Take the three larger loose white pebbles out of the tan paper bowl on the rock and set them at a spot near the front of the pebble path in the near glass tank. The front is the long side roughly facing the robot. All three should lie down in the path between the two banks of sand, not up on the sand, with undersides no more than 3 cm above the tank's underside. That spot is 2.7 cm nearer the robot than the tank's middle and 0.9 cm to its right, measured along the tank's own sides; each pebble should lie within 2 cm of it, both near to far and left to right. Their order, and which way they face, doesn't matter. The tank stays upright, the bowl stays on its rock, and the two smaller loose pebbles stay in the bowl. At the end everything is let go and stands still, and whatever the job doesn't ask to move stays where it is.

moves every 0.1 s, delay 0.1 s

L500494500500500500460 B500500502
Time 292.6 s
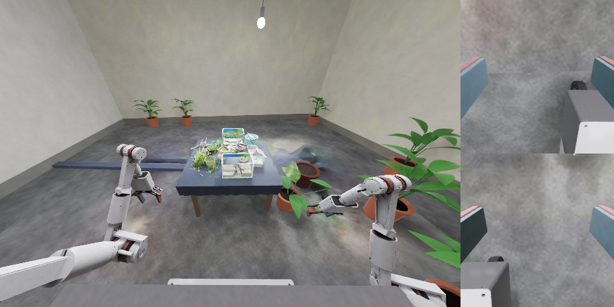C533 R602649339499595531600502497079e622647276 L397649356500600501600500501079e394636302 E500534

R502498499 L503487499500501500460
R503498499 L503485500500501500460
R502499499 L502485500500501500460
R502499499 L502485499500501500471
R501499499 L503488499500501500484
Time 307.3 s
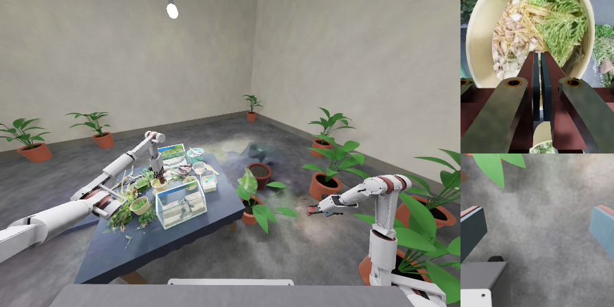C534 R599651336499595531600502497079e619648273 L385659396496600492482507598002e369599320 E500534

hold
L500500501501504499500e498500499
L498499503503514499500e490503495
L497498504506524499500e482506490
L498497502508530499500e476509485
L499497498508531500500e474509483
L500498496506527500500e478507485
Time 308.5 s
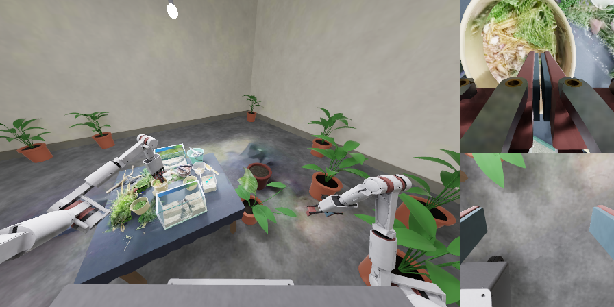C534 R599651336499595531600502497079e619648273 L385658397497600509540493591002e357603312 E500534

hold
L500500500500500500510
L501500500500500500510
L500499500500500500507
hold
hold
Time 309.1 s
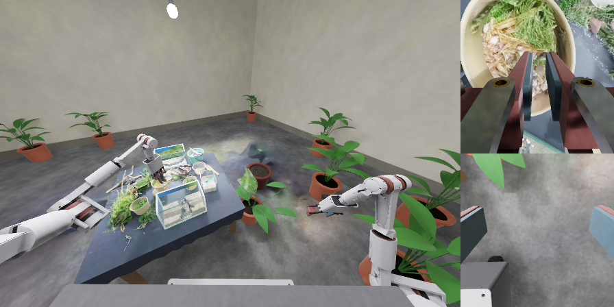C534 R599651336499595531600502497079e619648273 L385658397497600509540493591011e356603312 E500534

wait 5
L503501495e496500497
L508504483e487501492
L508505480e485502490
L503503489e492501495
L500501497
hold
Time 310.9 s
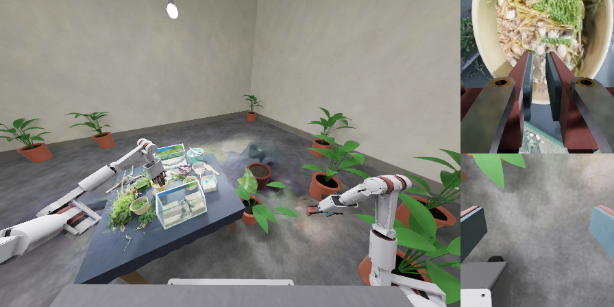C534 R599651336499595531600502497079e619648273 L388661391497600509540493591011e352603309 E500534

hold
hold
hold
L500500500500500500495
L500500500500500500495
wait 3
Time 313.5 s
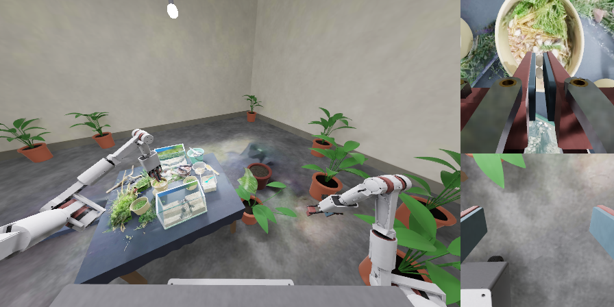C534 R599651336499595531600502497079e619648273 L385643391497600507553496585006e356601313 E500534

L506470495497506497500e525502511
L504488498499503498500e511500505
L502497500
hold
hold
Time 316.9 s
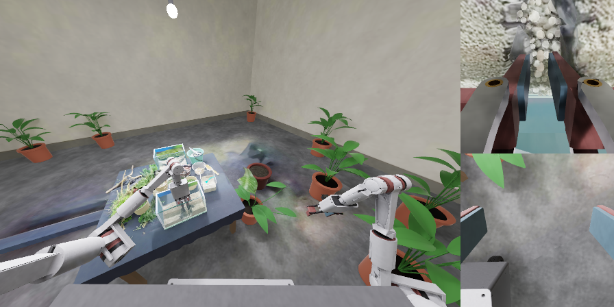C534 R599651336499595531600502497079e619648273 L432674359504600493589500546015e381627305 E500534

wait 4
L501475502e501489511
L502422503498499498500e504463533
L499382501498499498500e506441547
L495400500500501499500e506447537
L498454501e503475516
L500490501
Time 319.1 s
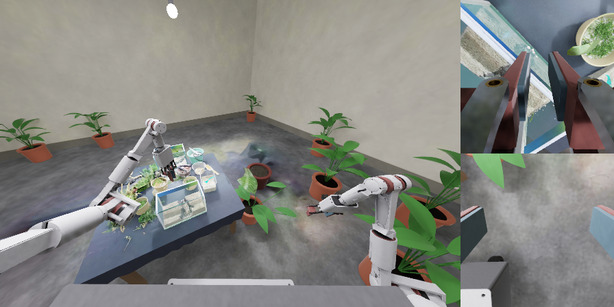C534 R599651336499595531600502497079e619648273 L409635385503600502511498599015e380607320 E500534

L458501528502461502500e497492503
L462501521502468502500e498493502
L471502514501476501500e498495502
L483501508500486501500e499496501
L494500503500495500500e500498501
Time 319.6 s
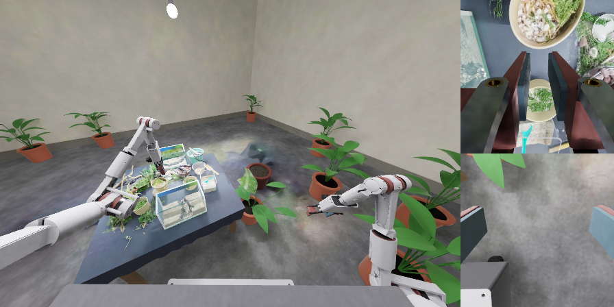C534 R599651336499595531600502497079e619648273 L392636395498600504459495591015e379604320 E500534

hold
hold
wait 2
L496512501500497500500e492505496
L487539500501489499500e475513485
L480559496500484499500e462519477
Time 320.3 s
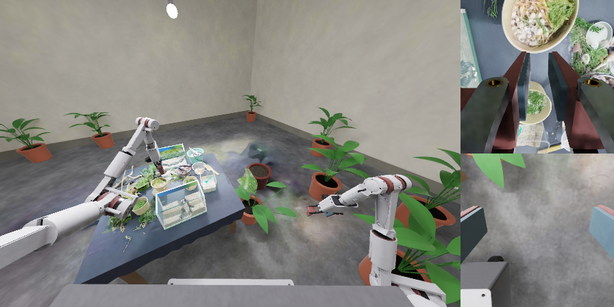C534 R599651336499595531600502497079e619648273 L390642397499600507451494587015e376605319 E500534

L481551492499488499500e468514480
L489524494499495500500e485506490
L496506498
hold
hold
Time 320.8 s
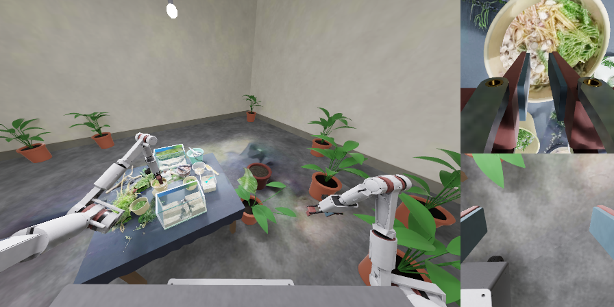C534 R599651336499595531600502497079e619648273 L384656394499600505441496581015e366610313 E500534

hold
L501502501e497498500
L502508502e492495499
L501510502e491495499
L499505500e495497499
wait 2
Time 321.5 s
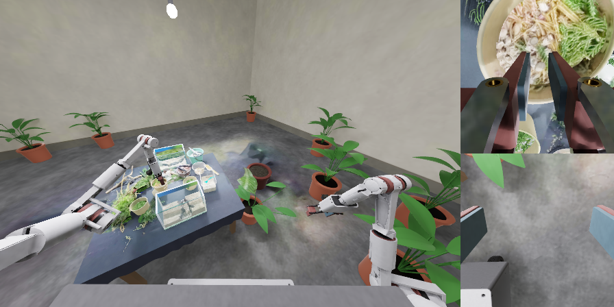C534 R599651336499595531600502497079e619648273 L386659395499600505442495581015e363608312 E500534

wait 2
L500502500e498498500
L499505501e494496499
L498505501e493495499
L498503500e496497500
hold
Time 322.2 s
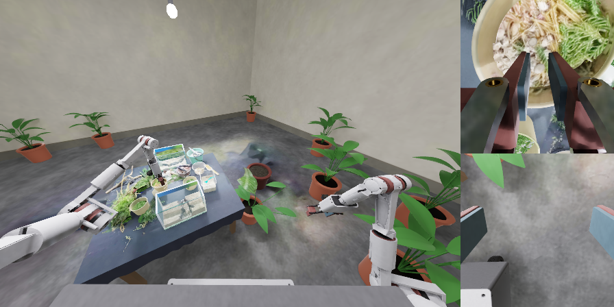C534 R599651336499595531600502497079e619648273 L385660395499600505442495581015e362607312 E500534

hold
hold
hold
L500499500500500500491
L500499500500500500491
hold
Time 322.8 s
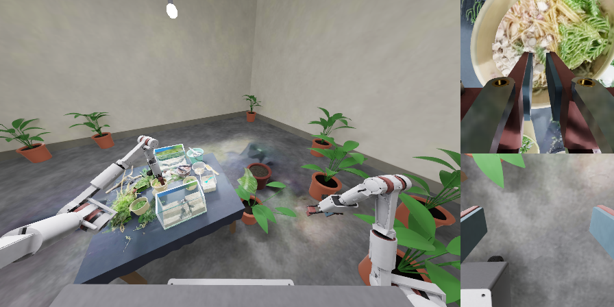C534 R599651336499595531600502497079e619648273 L385660395499600505442495581008e361607312 E500534

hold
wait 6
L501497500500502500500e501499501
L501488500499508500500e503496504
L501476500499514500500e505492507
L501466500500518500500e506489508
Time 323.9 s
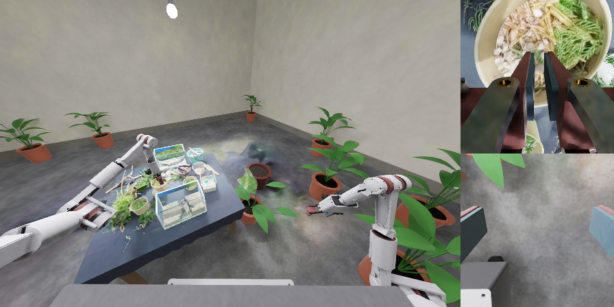C534 R599651336499595531600502497079e619648273 L384656395499600504451496587004e362605314 E500534

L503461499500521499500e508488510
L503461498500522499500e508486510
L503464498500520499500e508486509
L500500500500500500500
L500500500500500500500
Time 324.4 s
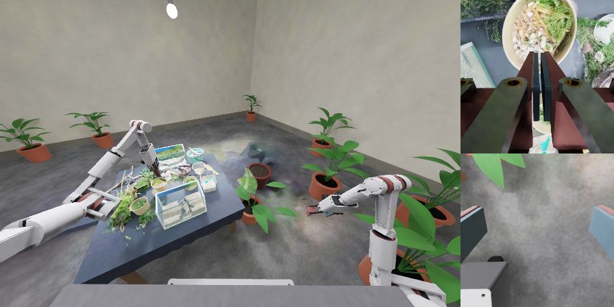C534 R599651336499595531600502497079e619648273 L385640395501600505476496597002e365600317 E500534

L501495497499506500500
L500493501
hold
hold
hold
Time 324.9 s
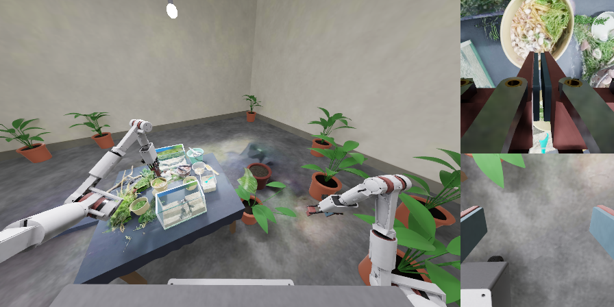C534 R599651336499595531600502497079e619648273 L386639394502600504482497598002e366601318 E500534

hold
L500500500500500500512
L500500500500500500512
L500500500500500500508
hold
hold
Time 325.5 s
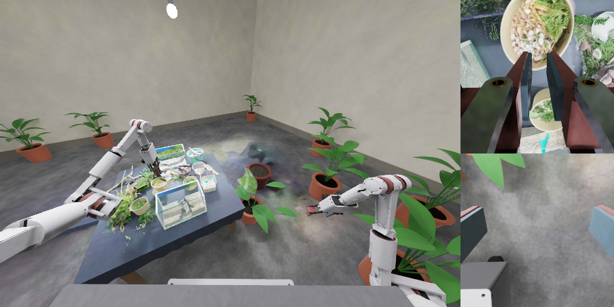C534 R599651336499595531600502497079e619648273 L386639394502600504482497598013e366602317 E500534

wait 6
L500505500500497500500e500503499
L499517501500489500500e500511495
L498530500501481500500e500519490
L497537499501477500500e499524487
L496535498501479499500e500523487
L497524498501487499500e500516491
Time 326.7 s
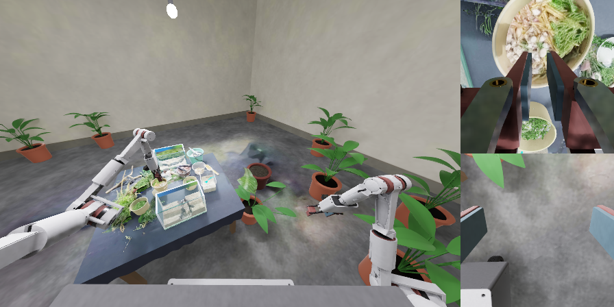C534 R599651336499595531600502497079e619648273 L385654394501600505451496587013e366608314 E500534

L499510498500495500500e500506496
hold
hold
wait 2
L500501503e501499501
L501504507e503498503
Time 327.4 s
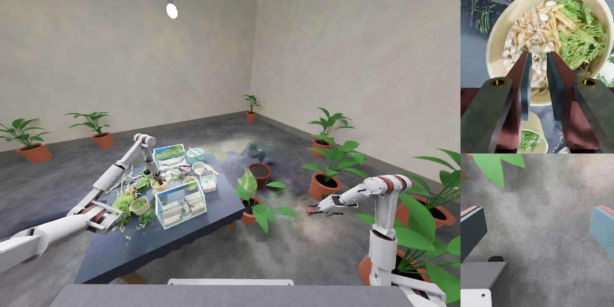C534 R599651336499595531600502497079e619648273 L384657394501600505447496584013e366611312 E500534

L501505507e503497503
L500502503e501499501
hold
hold
hold
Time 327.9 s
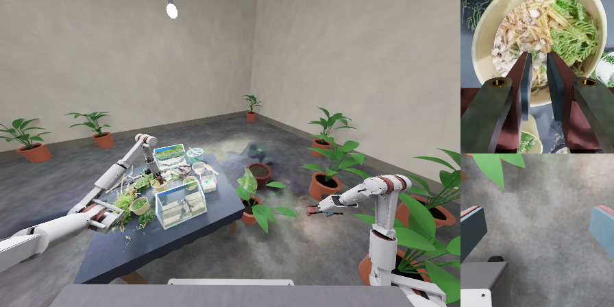C534 R599651336499595531600502497079e619648273 L384658395500600505447496584013e366610313 E500534

hold
L501502501e496498499
L501507501e488494498
L500508499e486494497
L498504499e492497498
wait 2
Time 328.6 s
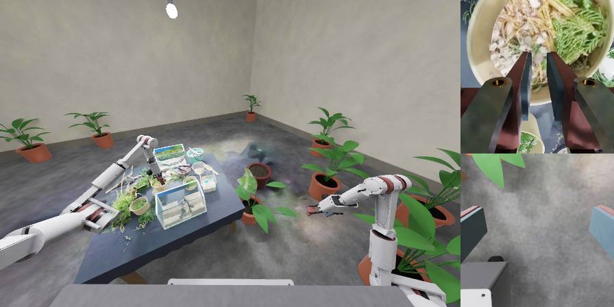C534 R599651336499595531600502497079e619648273 L385660396501600506447495585013e363608312 E500534

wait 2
Le498499499
L499501499e494497499
L499502499e493497498
Le496498499
hold
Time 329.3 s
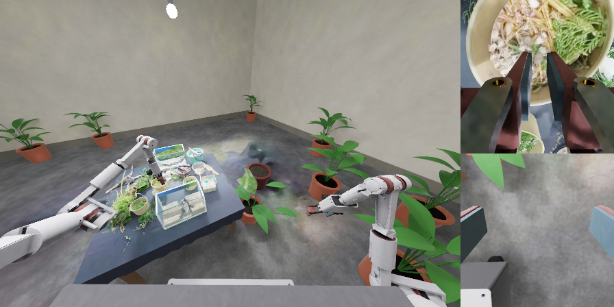C534 R599651336499595531600502497079e619648273 L385660396501600506447495585013e361607312 E500534

hold
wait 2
L499500499e498500499
L498500499e497500498
L498501499e497500498
Le498500499
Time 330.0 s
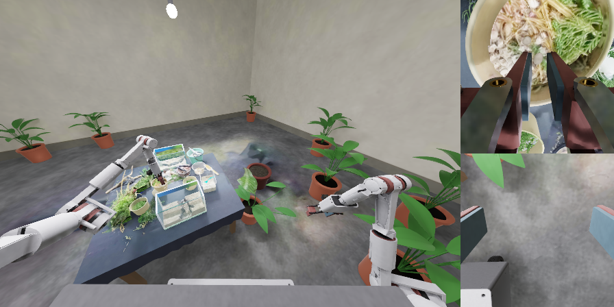C534 R599651336499595531600502497079e619648272 L385660396501600507447495585013e361607312 E500534

hold
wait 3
L501497499e499499500
L502493499e498496501
L502493499e498496501
L501496500e499498500
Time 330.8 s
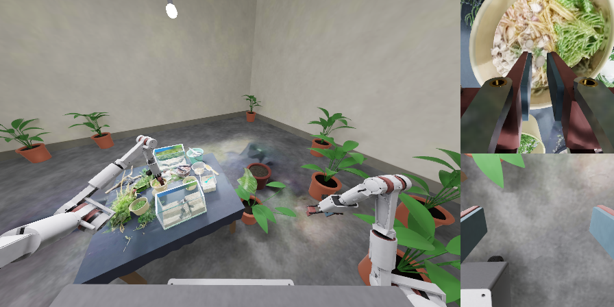C534 R599651336499595531600502497079e619648273 L385659395500600505447496585013e360606312 E500534

L500498501
hold
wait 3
L500501500e497499499
L499505500e493497498
L498506500e493496498
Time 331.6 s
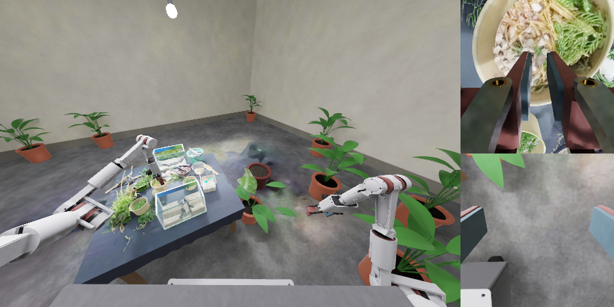C534 R599651336499595531600502497079e619648273 L385660395500600506447495585013e359606312 E500534

L498503500e496498499
hold
hold
hold
hold
L500500500500500500493
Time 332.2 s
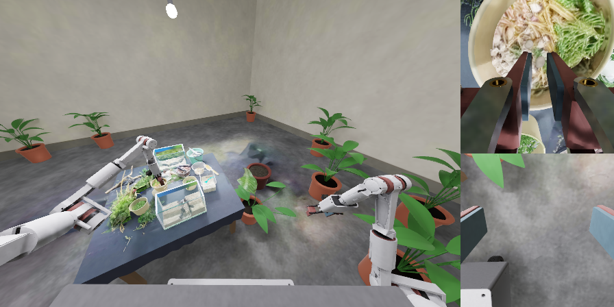C534 R599651336499595531600502497079e619648273 L385660395501600506447496585013e358605312 E500534

L500501500500500500493
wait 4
L500500500500500500506
hold
hold
hold
L500496500500502500500e501499501
L501486501500507500500e504497503
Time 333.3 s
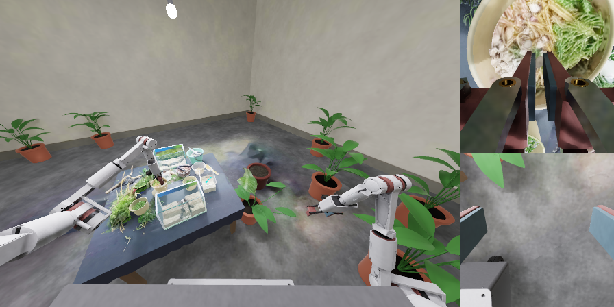C534 R599651336499595531600502497079e619648273 L385660395500600506448495585006e359604312 E500534

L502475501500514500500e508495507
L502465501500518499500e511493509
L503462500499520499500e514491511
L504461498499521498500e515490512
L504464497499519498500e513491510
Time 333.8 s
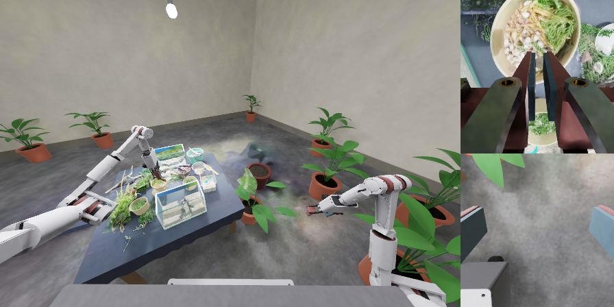C534 R599651336499595531600502497079e619648273 L385644394503600503480498598005e363601316 E500534

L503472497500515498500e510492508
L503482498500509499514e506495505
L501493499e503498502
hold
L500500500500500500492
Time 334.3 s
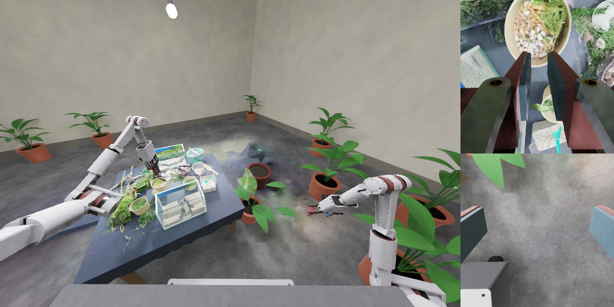C534 R599651336499595531600502497079e619648273 L385636393504600502494498600015e366599319 E500534

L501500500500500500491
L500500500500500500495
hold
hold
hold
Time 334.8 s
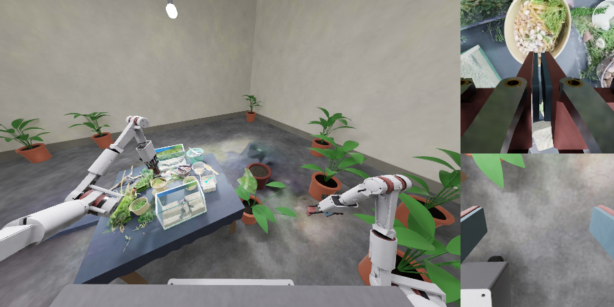C534 R599651336499595531600502497079e619648273 L386636393504600502494498600003e366599319 E500534

L500500500500500500510
L500500500500500500510
L500499500500500500508
hold
hold
hold
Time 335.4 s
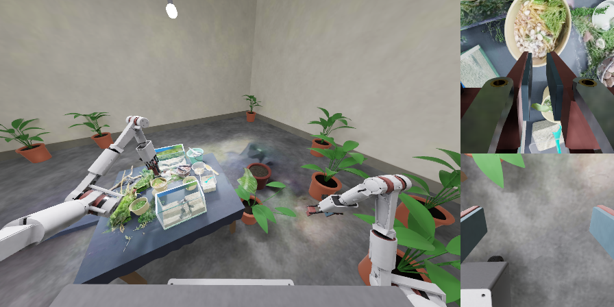C534 R599651336499595531600502497079e619648273 L386636393504600502494498600012e366600318 E500534

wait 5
L500503501500498500500e500502499
L500511501501492500500e499507497
L499520501501486500500e499513494
L498528501500481501500e499517492
L498531500500478501500e499518490
L498531500501479500500e498520489
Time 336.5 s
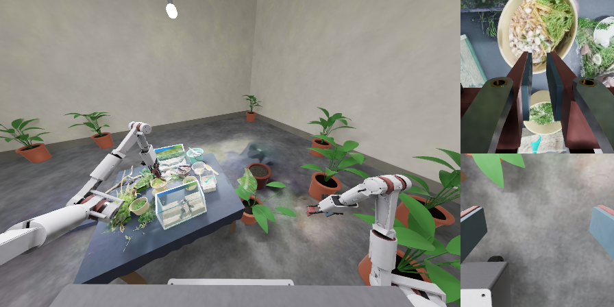C534 R599651336499595531600502497079e619648273 L385646394503600504466497594012e366605316 E500534

L498529499501481500500e498519489
L499524498501484500500e499515491
L499515498501490500500e499510494
L499506499500497500500e500503498
hold
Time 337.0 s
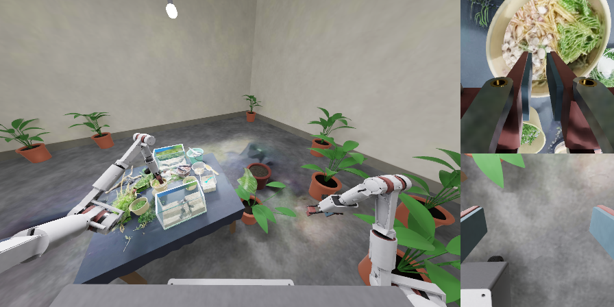C534 R599651336499595531600502497079e619648273 L385656394502600506445496584012e366611312 E500534

hold
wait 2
L501503501e497498500
L501509502e489494498
L499510501e487494498
L497505500e493497499
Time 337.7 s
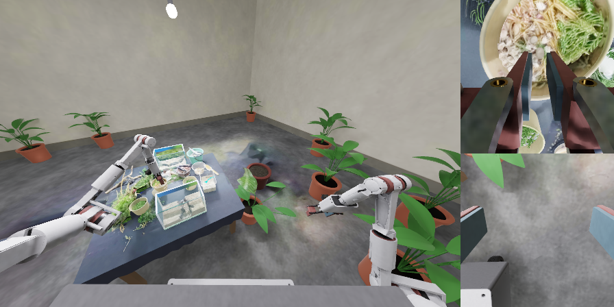C534 R599651336499595531600502497079e619648273 L385659395502600507445495584012e364610311 E500534

hold
hold
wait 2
L500502500e498499500
L501505501e494496499
L500506500e492495499
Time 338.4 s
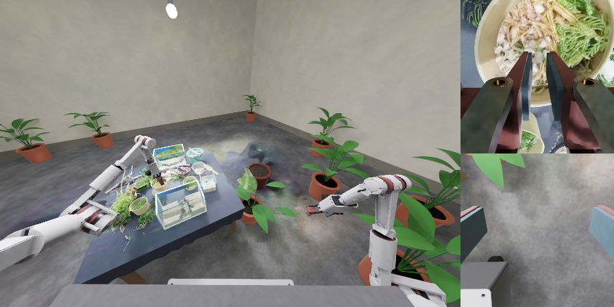C534 R599651336499595531600502497079e619648273 L385660395502600507445495584012e362609311 E500534

L499503500e496497499
hold
hold
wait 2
L500500500500500500495
L500500500500500500495
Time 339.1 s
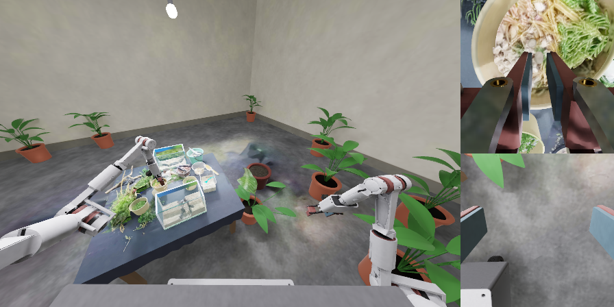C534 R599651336499595531600502497079e619648273 L385660395502600507445495584011e360608311 E500534

hold
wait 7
L500499500e499499500
L500496501e498496501
L500495501e498495502
L500497501e498497501
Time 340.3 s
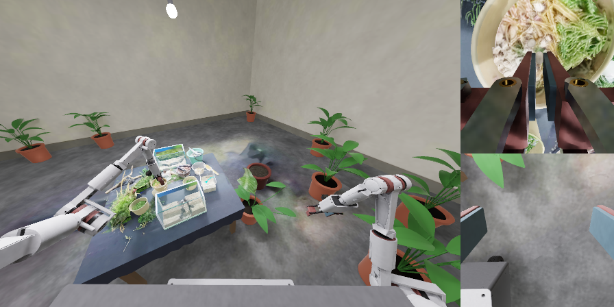C534 R599651336499595531600502497079e619648273 L385659395502600507446495584006e360608311 E500534

hold
hold
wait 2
L500496500
L500493500
L500489500500501500500
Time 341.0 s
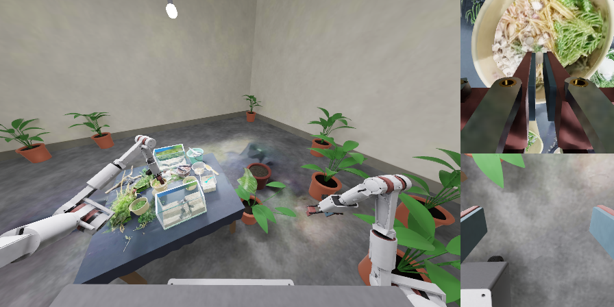C534 R599651336499595531600502497079e619648273 L385658395502600507445495584006e360606312 E500534

L500486500500503500500
L500488501500503500500e505499503
L500488501500504500500e506499503
L502487500500505499500
L501485500500506500500
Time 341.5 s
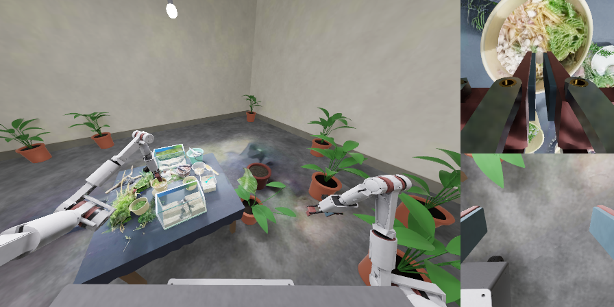C534 R599651336499595531600502497079e619648273 L384652395502600506451496587006e360604313 E500534

L500485500500506500500
L501491500500503500500
L501491500500504500500
L501488499500506500500
L501486500500507500500
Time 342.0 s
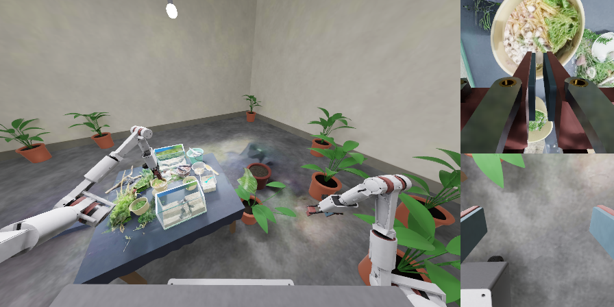C534 R599651336499595531600502497079e619648273 L385646395503600506459496591006e360601315 E500534

L501485500500507500500
L501488500500505500500
L502488499500506499500
L503487498500508499500
L502486498500508500500
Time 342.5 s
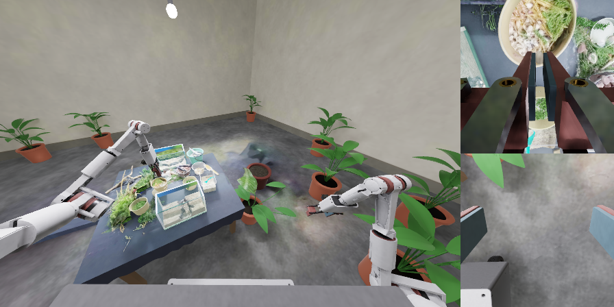C534 R599651336499595531600502497079e619648273 L387639394504600505471496596006e360597316 E500534

L502486498500508500500
L502491499500505500500
L501497500
hold
hold
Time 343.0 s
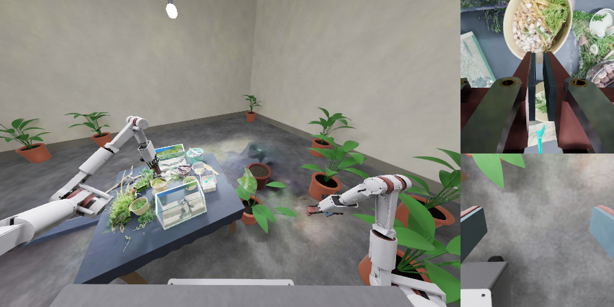C534 R599651336499595531600502497079e619648273 L387635394505600505478497598006e359594317 E500534

L506499498500504500500e501499501
L523497493500515500500e502498502
L543496484500529500500e504497503
L558495473500541500500e505497504
L565497462500548500500e506497505
L564500452499551499500e506497505
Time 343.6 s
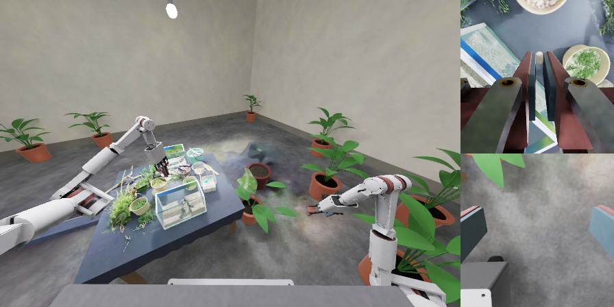C534 R599651336499595531600502497079e619648273 L410634383506600501536497593006e361593318 E500534

L557503445497550499500e506497505
L545504446496544500500e507496505
L532504454497535500500e506497504
L518502471498521500500e503499502
L506501489499507500500e502499501
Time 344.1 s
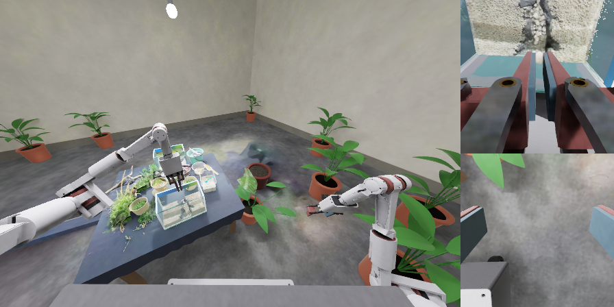C534 R599651336499595531600502497079e619648273 L432635358505599491589499546006e363592320 E500534

L501500498
hold
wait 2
L500506499
L501512498
L501514498
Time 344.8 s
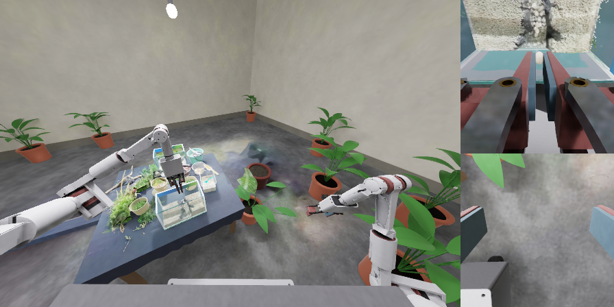C534 R599651336499595531600502497079e619648273 L432637358505599491589499545006e364593320 E500534

L500512498e505515496
L500512498e505516496
L501514498
L501515497
L500514498499500500500
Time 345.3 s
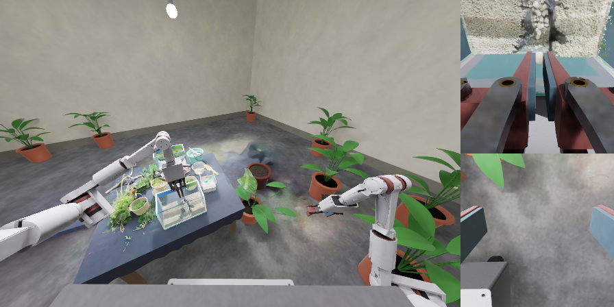C534 R599651336499595531600502497079e619648273 L432644357505599491589500546006e364599318 E500534

L501514498
L501514498
L500514497
L500513497e502513495
L500514498499500499500e503514495
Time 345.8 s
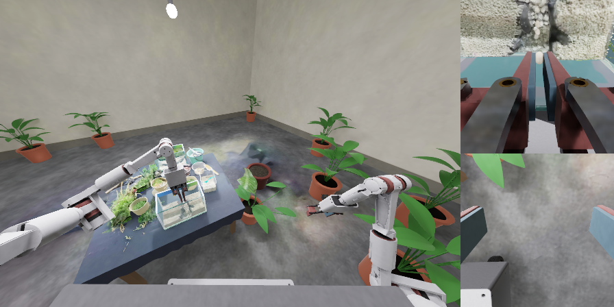C534 R599651336499595531600502497079e619648273 L432652356505599490589500546006e364603316 E500534

L501515498
L501514498
L501514498
L500514498
L500514497
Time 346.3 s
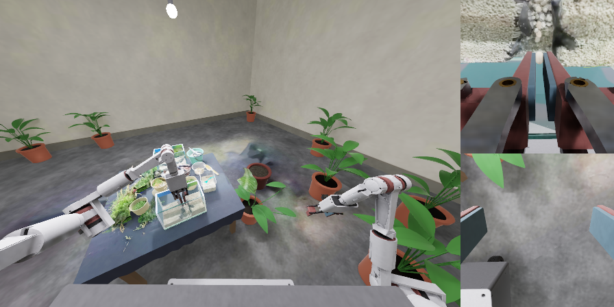C534 R599651336499595531600502497079e619648273 L433659355506599490589499545006e364609313 E500534

L500509498
L500508499e505509496
L500510499499500500500e505511496
L500511498
L500509498
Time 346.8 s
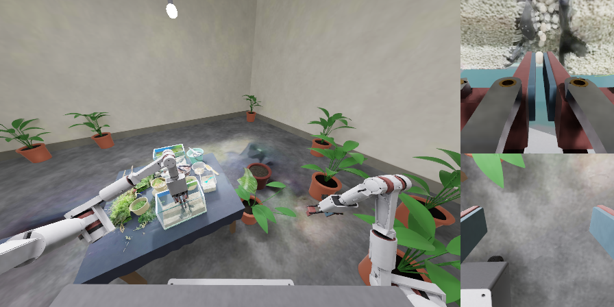C534 R599651336499595531600502497079e619648273 L432664354506599489589500545006e365612311 E500534

L500509498
L500508499
L500507499
L500506499
L501506499
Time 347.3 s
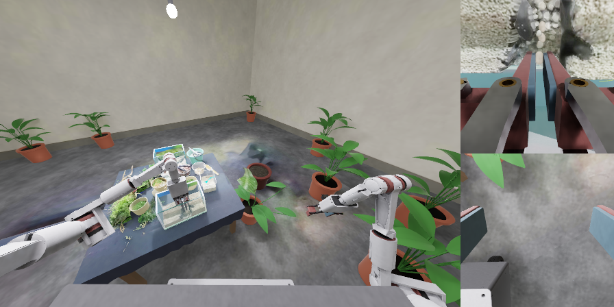C534 R599651336499595531600502497079e619648273 L433668354506599489589500545006e365615310 E500534

L500505499e504507497
L500503499e504507497
L501503499
L500504500
L500504500
